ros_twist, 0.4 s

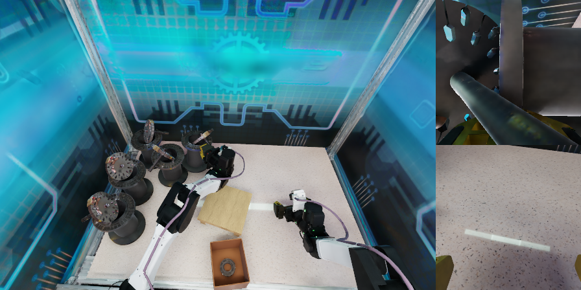R 376 -251 84, 87 16 -46, 21 -98 6, 93. L 586 143 171, 72 69 -3, -12 8 -99, 13. Camera -59 43 895, 68 3 -73, 5 -100 1

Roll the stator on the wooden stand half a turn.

right_twist: {linear: {x: 0.000, y: 0.000, z: 0.000}, angular: {x: 0.00, y: 0.00, z: 0.00}}
right_gripper: {position: 0.093}
left_twist: {linear: {x: 0.001, y: 0.002, z: -0.002}, angular: {x: 0.01, y: 0.00, z: 0.00}}
left_gripper: {position: 0.000}
